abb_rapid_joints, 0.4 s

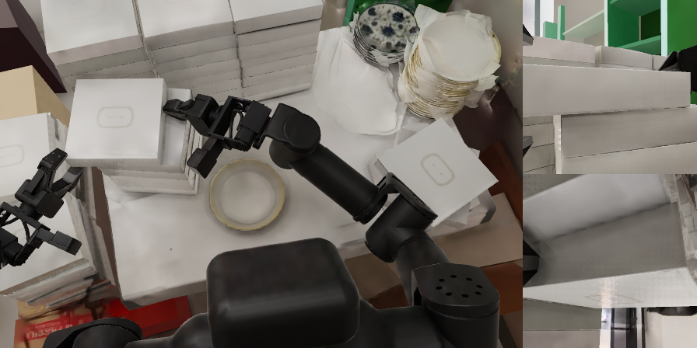R joints -41 -11 48 -84 53 -11 31, 537 160 246, 50 80 -34, 18 29 94, 0. L joints 31 78 4 -92 -33 -29 36, 438 379 240, 81 -58 1, 1 -1 -100, 76. Camera 21 22 1103, 36 -4 -93, -12 -99 0
T_ROB_R: MoveAbsJ [-40.6,-11.0,47.6,-84.5,53.3,-11.4,31.3], vmax, fine, tool0;
T_ROB_R: g_MoveTo 0.0;
T_ROB_L: MoveAbsJ [30.7,77.9,4.2,-91.6,-33.1,-29.4,36.1], vmax, fine, tool0;
T_ROB_L: g_MoveTo 75.6;

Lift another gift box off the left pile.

T_ROB_R: MoveAbsJ [-41.9,-11.7,50.2,-84.6,51.8,-9.7,30.5], vmax, fine, tool0;
T_ROB_L: MoveAbsJ [30.5,78.0,4.1,-91.9,-33.0,-29.2,35.8], vmax, fine, tool0;
T_ROB_L: g_MoveTo 74.6;
